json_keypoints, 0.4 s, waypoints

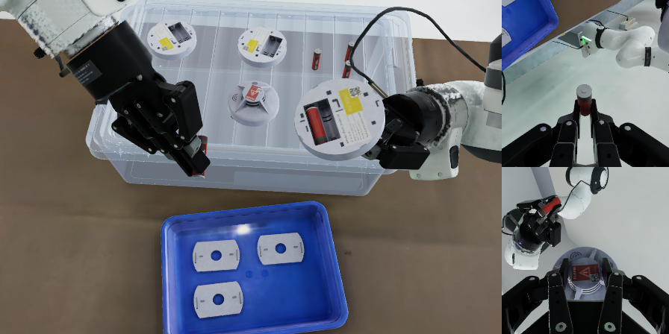R 311 -63 454, -52 73 45, -78 -62 11, 45. L 265 99 453, -42 -59 -69, -16 -71 69, 13. Camera 1 13 910, 50 4 -87, 7 -100 -1
{"right": {"points": [372.6, -150.5, 399.2, 335.9, -43.1, 450.0, 285.1, -83.6, 457.1]}, "left": {"points": [314.7, 169.6, 536.2, 262.0, 87.7, 464.2, 267.1, 111.1, 441.4]}}

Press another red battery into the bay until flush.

{"right": {"points": [372.2, -151.0, 399.6, 320.5, -55.5, 452.3, 300.6, -71.2, 455.1]}, "left": {"points": [354.4, 89.6, 616.3, 287.6, 25.3, 539.5, 285.8, 42.5, 529.2]}}
